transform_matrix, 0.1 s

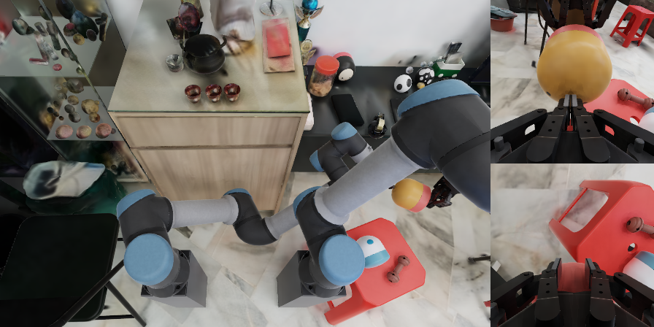R 246 -680 174, -13 20 -97, -87 45 21, 30. L 315 -550 165, -47 -71 -52, -88 43 20, 1. Camera -152 18 1104, 51 -2 -86, 0 -100 2
right matrix: -0.478 -0.869 -0.126 0.246 -0.870 0.450 0.201 -0.680 -0.119 0.206 -0.971 0.174; gripper: 0.030
left matrix: -0.080 -0.878 -0.471 0.315 -0.551 0.433 -0.714 -0.550 0.831 0.203 -0.519 0.165; gripper: 0.001

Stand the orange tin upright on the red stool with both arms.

right matrix: -0.537 -0.837 -0.105 0.231 -0.832 0.506 0.227 -0.664 -0.137 0.209 -0.968 0.162
left matrix: -0.120 -0.835 -0.536 0.296 -0.543 0.508 -0.669 -0.548 0.831 0.211 -0.515 0.147; gripper: 0.000
